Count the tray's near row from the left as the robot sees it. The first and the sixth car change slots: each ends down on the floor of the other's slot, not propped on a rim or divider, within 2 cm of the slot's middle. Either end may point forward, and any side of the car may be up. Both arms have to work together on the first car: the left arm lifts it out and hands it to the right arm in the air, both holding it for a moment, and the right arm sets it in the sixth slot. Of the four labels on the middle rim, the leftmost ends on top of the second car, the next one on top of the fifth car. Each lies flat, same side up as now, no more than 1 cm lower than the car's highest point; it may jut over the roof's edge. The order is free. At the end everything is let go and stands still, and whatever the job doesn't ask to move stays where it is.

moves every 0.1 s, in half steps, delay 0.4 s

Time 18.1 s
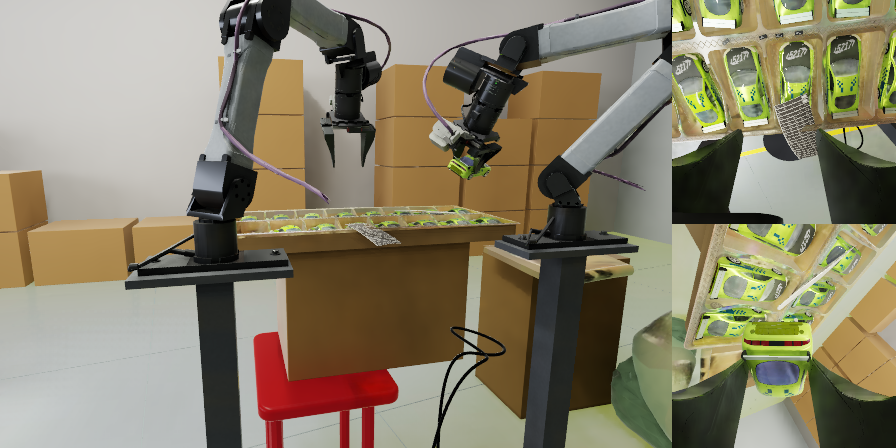C510 R575509478475586545441449563050 L509508483498594535599498511062

R532456531494506525490 L577506522516492499500
R533458533494506525490 L589508531520490497500
R529462535495504527490 L591510530520490495500
R529462536496504527490 L589510531520488495500
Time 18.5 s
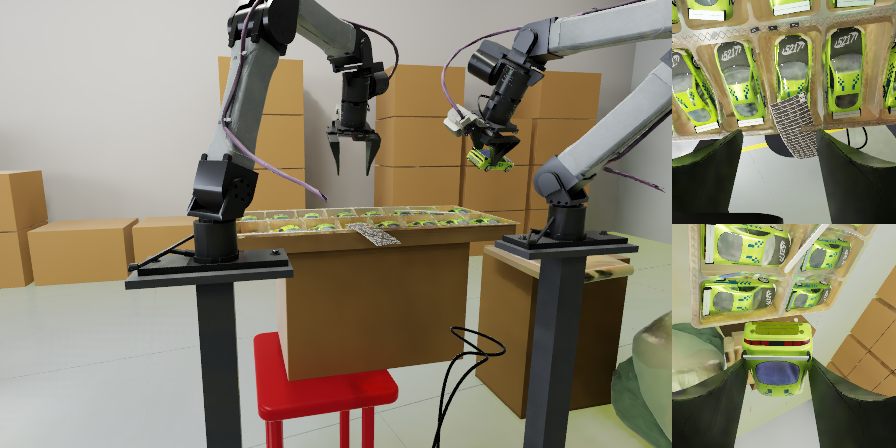C510 R587505484475585547458447574050 L513513482495595531599502510062

R529460536499504528490 L589510531521488495500
R509462526503496522490 L562500527520488495500
R510460528504498524490 L562500527518490496500
R519460531502504525490 L572500530519490494500
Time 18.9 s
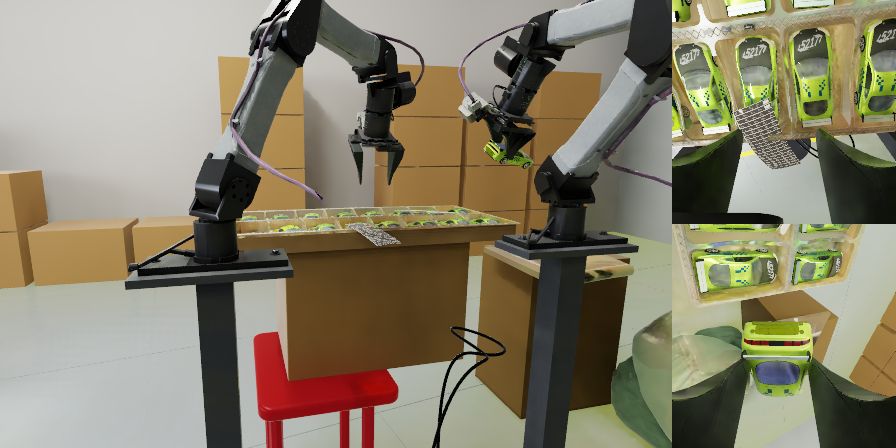C510 R599501489475586544474450582050 L526518483494594535599503511062

R533454541503510527490 L584508530520490495500
R515462533505504521490 L561506517514492497500
R520462533503506522490 L559510518514490497500
R524458534502508525490 L556506521516490497500
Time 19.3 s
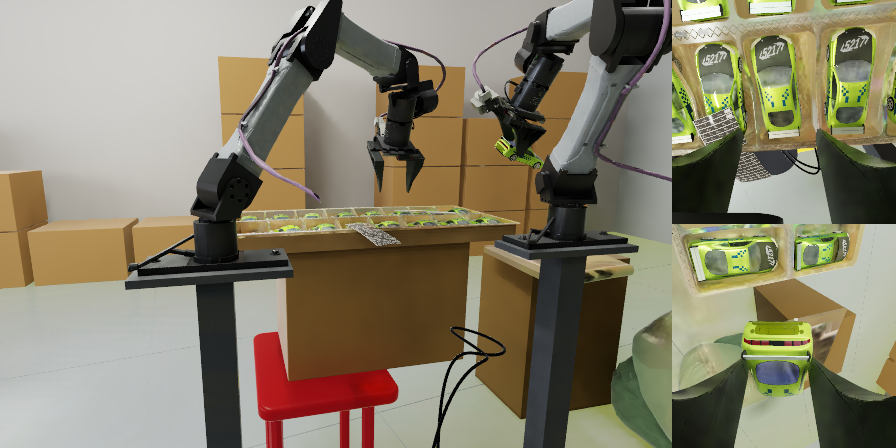C510 R606500492471586541485453587050 L537522485493592539599502513062

R533456541504512524490 L560510526516490497500
R518462534506506519490 L548508515514492497500
R500468523509500514490 L532510512511494496500
R489472517512496511490 L517508513511494496500
